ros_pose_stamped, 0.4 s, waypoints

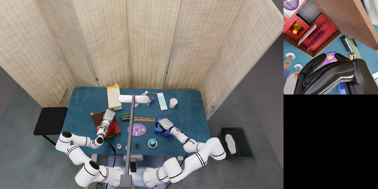R 348 -188 203, -27 66 -70, 88 46 9, 34, tips -23 101 115, -42 127 138, -43 79 93, -54 79 74, -68 84 61. L 457 213 185, 11 -19 -98, 92 -35 17, 15, tips 28 98 114, 53 113 133, 49 78 87, 63 78 74, 72 83 55. Camera -123 -33 1402, 56 -2 -83, 0 -100 2
right_pose: {position: {x: 0.3483, y: -0.1885, z: 0.2032}, orientation: {x: -0.463, y: -0.798, z: -0.235, w: 0.307}}
right_gripper: {position: 0.0336}
right_thumb: {thumb_x: -0.0233, thumb_y: 0.1006, thumb_z: 0.1154}
right_index: {index_x: -0.0416, index_y: 0.1270, index_z: 0.1384}
right_middle: {middle_x: -0.0428, middle_y: 0.0794, middle_z: 0.0926}
right_ring: {ring_x: -0.0544, ring_y: 0.0791, ring_z: 0.0743}
right_little: {little_x: -0.0683, little_y: 0.0841, little_z: 0.0613}
left_pose: {position: {x: 0.4573, y: 0.2128, z: 0.1852}, orientation: {x: 0.821, y: 0.560, z: -0.010, w: 0.111}}
left_gripper: {position: 0.0151}
left_thumb: {thumb_x: 0.0282, thumb_y: 0.0979, thumb_z: 0.1137}
left_index: {index_x: 0.0527, index_y: 0.1134, index_z: 0.1326}
left_middle: {middle_x: 0.0494, middle_y: 0.0780, middle_z: 0.0866}
left_ring: {ring_x: 0.0631, ring_y: 0.0780, ring_z: 0.0736}
left_little: {little_x: 0.0721, little_y: 0.0835, little_z: 0.0546}

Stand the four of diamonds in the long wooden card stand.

right_pose: {position: {x: 0.3483, y: -0.1882, z: 0.2033}, orientation: {x: -0.463, y: -0.797, z: -0.235, w: 0.307}}
right_gripper: {position: 0.0395}
right_thumb: {thumb_x: -0.0231, thumb_y: 0.1010, thumb_z: 0.1148}
right_index: {index_x: -0.0416, index_y: 0.1264, index_z: 0.1383}
right_ring: {ring_x: -0.0543, ring_y: 0.0791, ring_z: 0.0743}
left_pose: {position: {x: 0.4570, y: 0.2200, z: 0.1415}, orientation: {x: 0.924, y: 0.380, z: 0.022, w: 0.041}}
left_gripper: {position: 0.0127}
